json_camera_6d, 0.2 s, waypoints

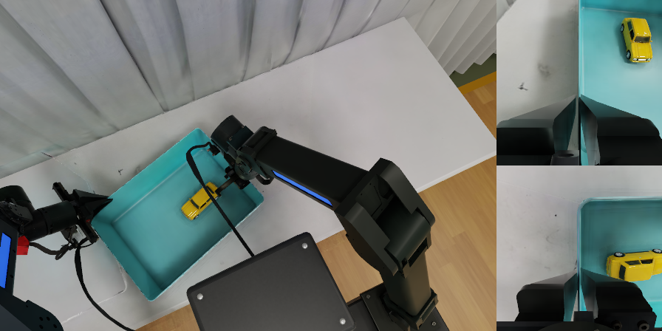R -16 26 791, -16 24 96, -74 61 -28, 3. L -326 81 759, 60 -23 77, 67 67 -32, 2. Camera 844, 0 -31 -95
{"right": {"position": [-0.016, 0.026, 0.791], "rotation": [0.648, 0.757, -0.082, -0.744, 0.606, -0.282], "gripper": 0.003}, "left": {"position": [-0.326, 0.081, 0.759], "rotation": [0.442, -0.707, -0.551, 0.669, 0.670, -0.322], "gripper": 0.002}}

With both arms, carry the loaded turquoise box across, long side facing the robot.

{"right": {"position": [-0.014, 0.024, 0.783], "rotation": [0.653, 0.753, -0.084, -0.738, 0.607, -0.295], "gripper": 0.000}, "left": {"position": [-0.324, 0.078, 0.751], "rotation": [0.440, -0.705, -0.556, 0.669, 0.671, -0.320], "gripper": 0.000}}
